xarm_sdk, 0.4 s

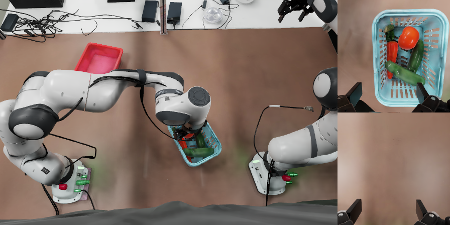R 569 -569 465, -4 -2 -100, 3 -100 2, 88. L 107 -91 266, -2 -1 -100, 41 -91 0, 88. Camera -185 16 1182, 40 -2 -92, -4 -100 1
right.set_servo_cartesian([569.2, -568.8, 464.8, 178.7, 2.2, 1.5])
right.set_gripper_position(850)
left.set_servo_cartesian([107.0, -91.0, 266.0, -179.9, 1.2, 24.3])
left.set_gripper_position(848)

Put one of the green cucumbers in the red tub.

left.set_servo_cartesian([80.0, -137.4, 257.4, -179.7, 0.2, 25.8])
